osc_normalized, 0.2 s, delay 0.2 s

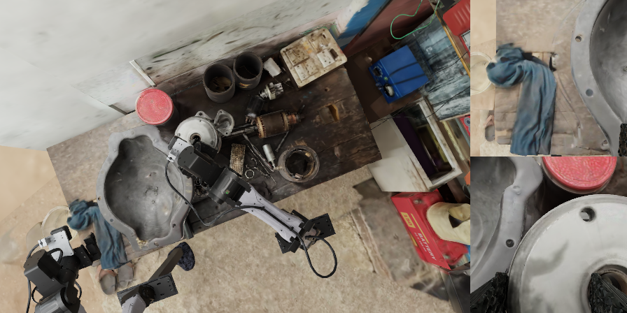R 408 -42 311, 55 29 -78, 60 -78 13, 52. L 271 350 322, 48 0 -88, -1 -100 -1, 94. Camera 292 -147 1404, 5 -1 -100, -35 -94 0

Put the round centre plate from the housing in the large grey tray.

[0.004, 0.002, -0.005, -0.005, 0.005, -0.011, 0.76, 0.000, 0.000, 0.000, 0.000, 0.000, 0.000, -1.00]
